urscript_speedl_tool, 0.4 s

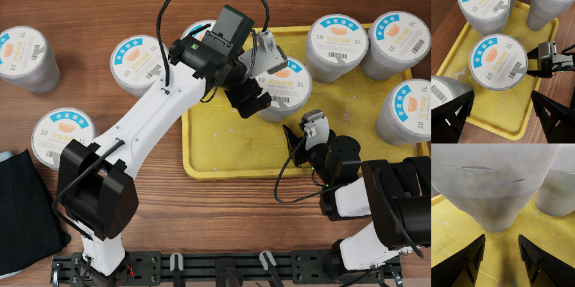R 189 844 313, -36 40 84, 92 1 39, 54. L 77 706 348, 52 83 18, 41 -6 -91, 94. Camera 897, -1 95 30, 100 1 0

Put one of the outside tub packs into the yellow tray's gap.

speedl(in_tool([0.012, -0.053, 0.025, -0.43, 0.04, 0.16]), a=5) # right
rq_move(107) # right
speedl(in_tool([0.057, 0.008, -0.089, 0.00, 0.18, -0.01]), a=5) # left
rq_move(1) # left
